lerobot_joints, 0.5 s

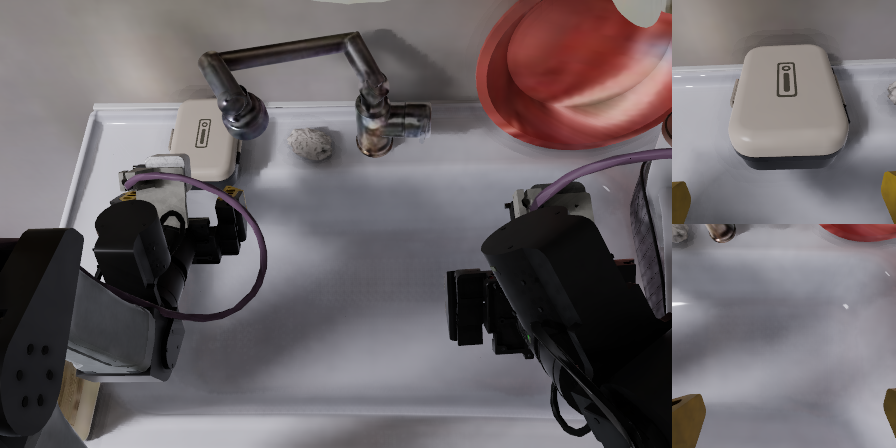R joints 37 55 46 -45 21 25, 238 -123 168, 65 5 -75, 8 -100 1, 94. L joints 2 106 22 61 1 0, 400 241 46, 93 2 -38, 2 -100 1, 93. Camera 5 2 705, 48 8 -88, 4 -100 -6
{"right_j1.pos": 37.4, "right_j2.pos": 55.1, "right_j3.pos": 45.7, "right_j4.pos": -44.6, "right_j5.pos": 21.1, "right_j6.pos": 25.3, "right_grip.pos": 100, "left_j1.pos": 1.7, "left_j2.pos": 105.6, "left_j3.pos": 22.2, "left_j4.pos": 61.0, "left_j5.pos": 0.7, "left_j6.pos": -0.1, "left_grip.pos": 99}

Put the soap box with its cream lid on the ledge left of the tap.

{"right_j1.pos": 37.4, "right_j2.pos": 55.1, "right_j3.pos": 45.6, "right_j4.pos": -44.6, "right_j5.pos": 21.1, "right_j6.pos": 25.3, "right_grip.pos": 100, "left_j1.pos": 1.9, "left_j2.pos": 104.3, "left_j3.pos": 20.9, "left_j4.pos": 60.0, "left_j5.pos": 1.9, "left_j6.pos": 0.2, "left_grip.pos": 100}
